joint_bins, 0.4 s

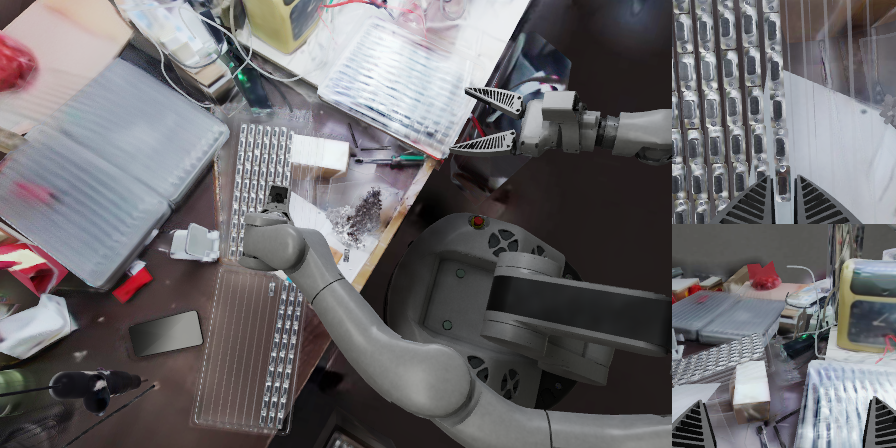R joints -128 4 7 -164 6 -17 7, 339 -251 227, 93 1 -36, 0 -100 -4, 118. L joints -27 13 96 -49 -26 37 -56, 638 32 51, 10 -23 -97, -99 -15 -7, 15. Camera 448 220 1153, 7 -21 -97, -96 -29 0

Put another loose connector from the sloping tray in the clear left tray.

128 128 128 128 128 128 128 251 132 136 126 112 127 131 140 36
